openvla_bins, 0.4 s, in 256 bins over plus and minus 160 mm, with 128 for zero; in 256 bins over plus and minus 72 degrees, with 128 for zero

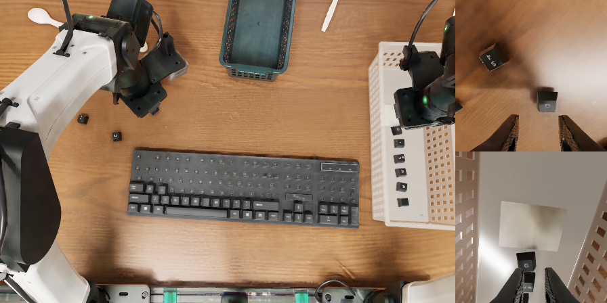R 336 -66 685, 6 14 99, 99 -14 -4, 16. L -157 -100 713, 3 17 98, 66 73 -15, 31. Camera 719, -2 -21 -98

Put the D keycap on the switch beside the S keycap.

128 128 128 128 128 128 47 128 128 128 128 128 128 85
